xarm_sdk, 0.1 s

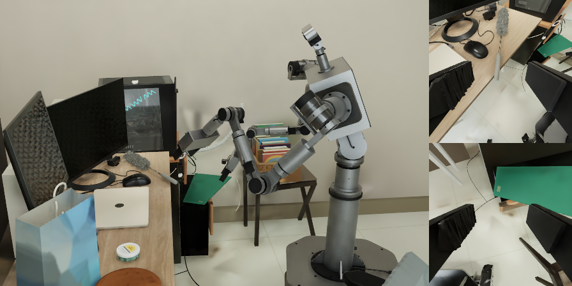R 616 -424 -220, 50 -3 -87, -2 -100 2, 72. L 711 199 147, 59 -39 -70, -61 -79 -8, 72. Base. Camera 365 1937 839, 12 -93 -34, -99 -13 0
right.set_servo_cartesian([615.6, -424.1, -219.6, 178.7, -29.9, -0.6])
right.set_gripper_position(848)
left.set_servo_cartesian([711.5, 199.1, 146.8, -173.3, -45.0, -42.7])
left.set_gripper_position(850)
base.move(0.0, 0.0, 0.0)

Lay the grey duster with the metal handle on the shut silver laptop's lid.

right.set_servo_cartesian([615.7, -424.0, -219.5, 178.7, -29.9, -0.6])
left.set_servo_cartesian([711.5, 198.8, 146.8, -173.3, -45.0, -42.7])
left.set_gripper_position(838)
base.move(9.4, -0.4, -0.9)
